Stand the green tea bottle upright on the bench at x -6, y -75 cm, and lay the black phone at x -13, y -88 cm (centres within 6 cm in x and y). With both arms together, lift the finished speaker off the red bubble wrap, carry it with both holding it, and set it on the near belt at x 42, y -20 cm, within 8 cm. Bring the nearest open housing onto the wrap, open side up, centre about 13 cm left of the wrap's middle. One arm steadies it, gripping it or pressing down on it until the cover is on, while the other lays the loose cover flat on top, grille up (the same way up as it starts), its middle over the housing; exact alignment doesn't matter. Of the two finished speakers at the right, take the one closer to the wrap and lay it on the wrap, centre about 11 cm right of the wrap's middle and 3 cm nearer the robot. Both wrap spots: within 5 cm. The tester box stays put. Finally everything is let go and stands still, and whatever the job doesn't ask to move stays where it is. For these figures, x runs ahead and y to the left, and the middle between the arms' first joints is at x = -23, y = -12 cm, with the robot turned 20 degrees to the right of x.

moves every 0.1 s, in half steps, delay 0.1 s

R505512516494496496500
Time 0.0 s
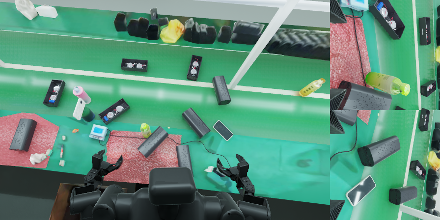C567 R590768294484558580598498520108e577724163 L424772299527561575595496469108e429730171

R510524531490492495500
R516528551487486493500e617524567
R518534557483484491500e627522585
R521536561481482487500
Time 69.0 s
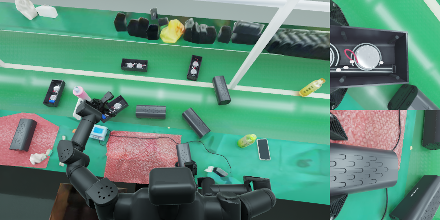C567 R532809289491572569599500512092e616734240 L405797377525592531565508424092e391717276

L519486434500510500490
L519502428498508500490
L519506430498508500490
L521508428498508500490
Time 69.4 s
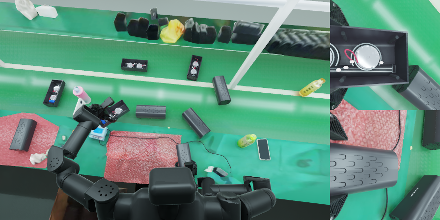C567 R532809289491572569599500512092e616734240 L409795365527592530560508420092e383714266

L519508428498508500490
L519508428498508500490
Re501500490 L519508430498510500490e476486452
Re501500490 L521508430500510500490e478484454
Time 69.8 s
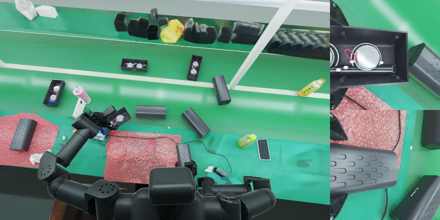C567 R532809290491572569599500512092e616734240 L412796351528592528556508417092e378710257

L523510428500508500490
L520508426498508500490
L521508428498510500490
L519508428498510500490
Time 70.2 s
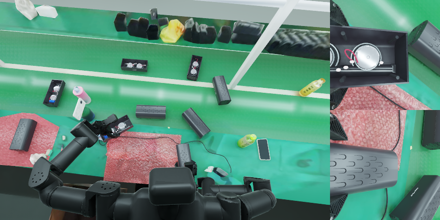C567 R532809289491572569599500512092e616734239 L416797340530592527552508415092e374705250

L518508426498508500490
L518510424498508500490
L520510424498510500490
L520510424496508500490
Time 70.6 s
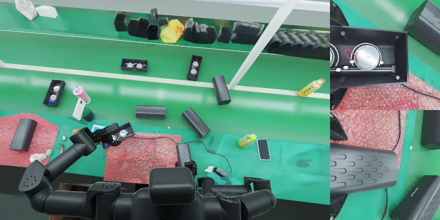C567 R532809289491572569599500512092e616734239 L420797325531591525546509412092e371695244

L520510424496508500490
L520510426498508500490
L520510424498508500490
L522510422496508500490
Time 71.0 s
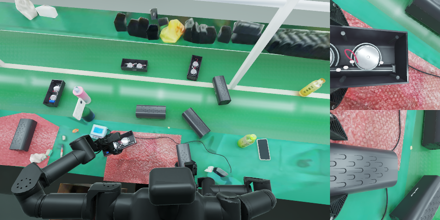C567 R532809289491572569599500512092e616734239 L424798312532592524541509409092e371686240

L522510422496508498490
R480496502500490500490 L522512424498508498490
R460492503500480500490 L518514424498508500490e504464502
R442486504500472500490 L517530433496508500490e503488508
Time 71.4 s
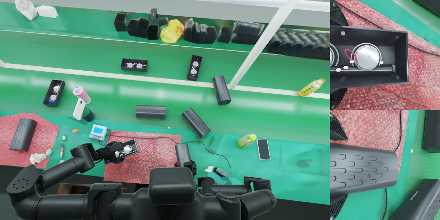C567 R529809289487572568598500519092e616734241 L428800299534592522536509407092e371681239

R430484505500468500490 L515546441496508500490
R426482506502466502490 L511560461
R426482508502466502490 L506566475
R428484506500468500490 L501556488
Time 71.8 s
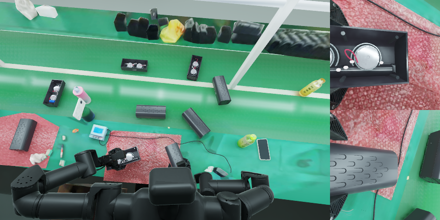C567 R517807289473572564592500539092e614734246 L430808292534592521532509406092e371683240

R426480508502468500490 L499542490
R425480510502466502490 L497524492498500500517
R425480510502466502490 L499512492498500500517
R429480511504468500490 L499504492498500500515
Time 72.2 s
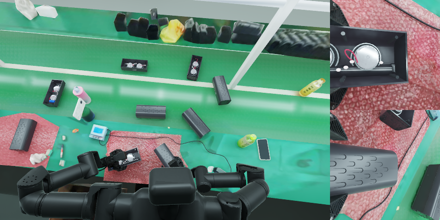C567 R500804289457573554578500563092e609735255 L431814292534592520533509406100e371690240

R429480510504466500490 L499504492498500500508
R427482510502466500490 L487506487499500490500
R427482514502468500490 L475506482502500478500
R427480512502468502490 L448512476502500474500
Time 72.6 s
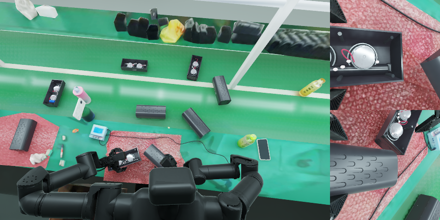C567 R486801289446573542561500579092e602734266 L430814292543588522533508406109e371689240

R429480511504466502490 L442514470502500470500
R429482511504466500490 L440514471504500468500
R429482511504468500490 L442516470503500466500
R427480510502468500490 L444516472504500468500
